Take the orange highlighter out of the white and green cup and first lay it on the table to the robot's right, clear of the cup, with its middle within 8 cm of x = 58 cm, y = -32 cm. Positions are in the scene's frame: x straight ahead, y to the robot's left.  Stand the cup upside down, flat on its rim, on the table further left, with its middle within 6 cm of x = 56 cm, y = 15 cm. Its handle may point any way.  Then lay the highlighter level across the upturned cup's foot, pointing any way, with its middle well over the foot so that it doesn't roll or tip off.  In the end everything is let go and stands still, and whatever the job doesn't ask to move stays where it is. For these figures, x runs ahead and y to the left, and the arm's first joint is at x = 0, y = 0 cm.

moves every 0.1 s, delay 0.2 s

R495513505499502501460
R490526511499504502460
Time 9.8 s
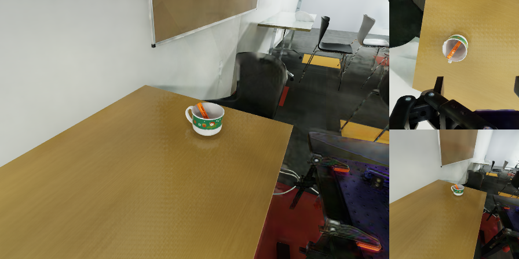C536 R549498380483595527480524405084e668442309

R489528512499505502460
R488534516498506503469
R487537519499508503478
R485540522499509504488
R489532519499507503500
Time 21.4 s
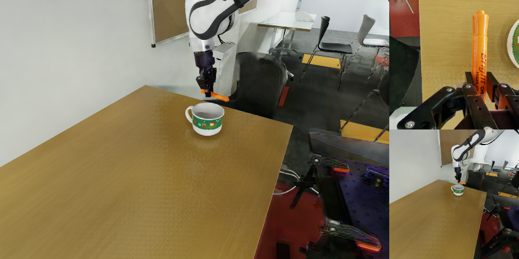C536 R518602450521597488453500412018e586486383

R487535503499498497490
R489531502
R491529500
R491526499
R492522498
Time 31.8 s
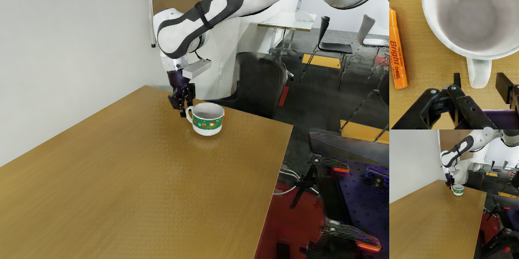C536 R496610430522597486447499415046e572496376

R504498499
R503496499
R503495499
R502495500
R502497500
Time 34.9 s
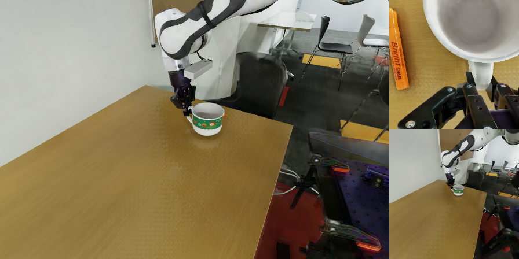C536 R497610430520597487448500415016e574492376

R505480481506477513490
R510476480506475514490
R516474479506474514490
R520473480506474515490
R523473480506474515490
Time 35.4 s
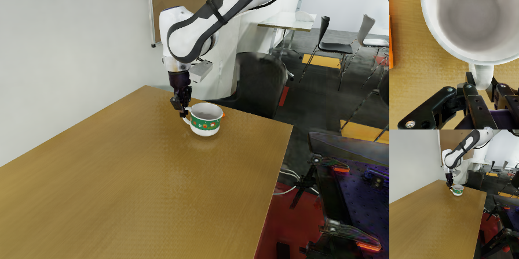C536 R493607424506600495468497405016e579481376

R526473481506474515490
R528474483505474516490
R529475484504474516490
R531476486503474516490
R531477488503475516490
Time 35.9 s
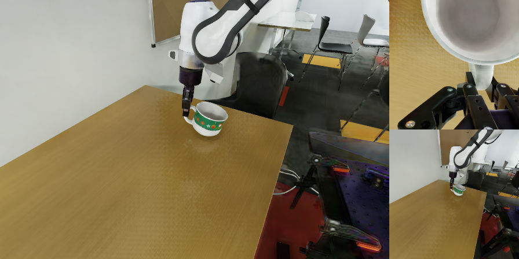C536 R496601417486599497496496400016e591469377

R531478489502475517490
R531478490500476517490
R530477492499477518490
R528477494498477518490
R521474490497478519490
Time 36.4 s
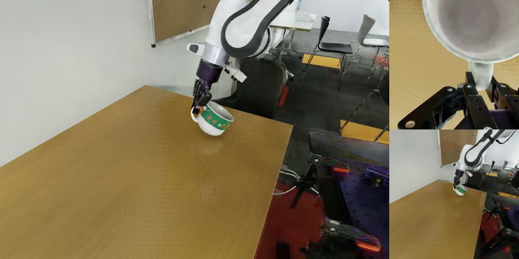C536 R505595413468594488525496403016e610465382

R514472485496478520490
R503467473494478520490
R495463464492478519490
R487466457492479518490
R483470454492481517490
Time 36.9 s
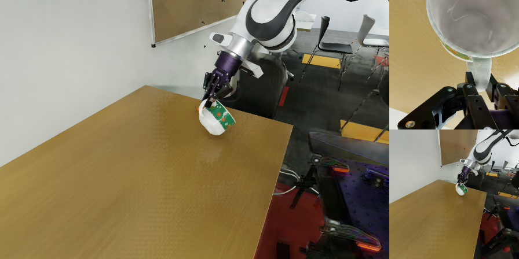C536 R511585407453584471549498413016e631468388

R483477459493484514490
R482484458492485514490
R481488457491485513490
R482490459491486513490
R479493459490485513490
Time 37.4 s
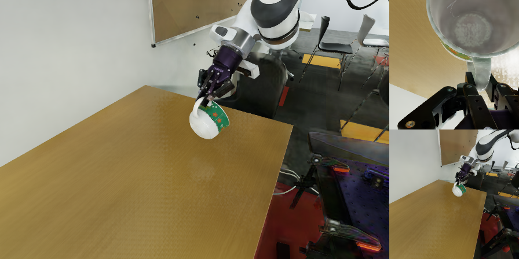C536 R505577391449572454565498424016e639477392

R477496459489485514490
R477498464490486513490
R476503469489487512490
R477506474489488511490
R480509479490489510490
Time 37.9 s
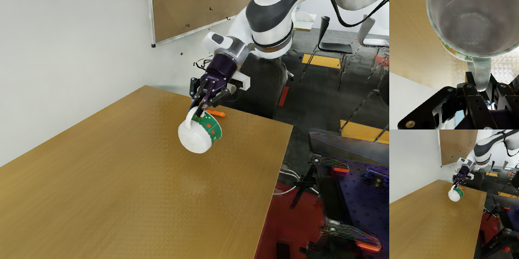C536 R500577376450560437577498436016e639488397

R482511483491490509490
R487509489494493507490
R489509492494493507490
R492508494494492506490
R493509495494492506490
